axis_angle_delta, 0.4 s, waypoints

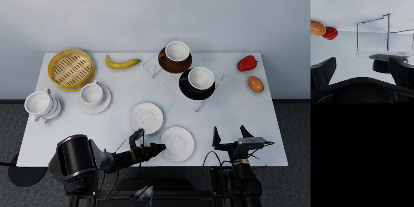R 180 -291 144, 95 2 -31, -4 100 -4, 99. L 119 -20 46, 30 -82 -49, -18 46 -87, 49. Camera -6 -1 881, 37 0 -93, 0 -100 0

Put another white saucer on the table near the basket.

right position: 0.0 0.0 0.0; rotation: -0.99 -0.08 0.12 0.1; gripper: 10.0
left position: -0.3 0.7 6.1; rotation: 0.93 0.37 -0.03 10.1; gripper: 4.9
